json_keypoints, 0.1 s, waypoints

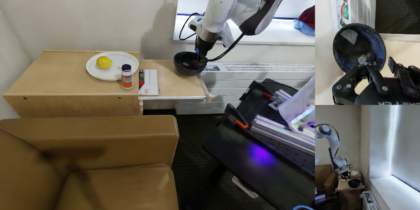R 457 -19 110, 25 -25 -93, -72 60 -35, 35. Camera 102 619 503, 48 -51 -71, -68 -73 6
{"arm": {"points": [426.8, 11.8, 221.8, 476.7, -35.0, 119.4, 436.9, -2.0, 99.9]}}

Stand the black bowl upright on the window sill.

{"arm": {"points": [416.8, 19.6, 217.7, 466.6, -21.4, 112.7, 425.6, 12.4, 95.0]}}
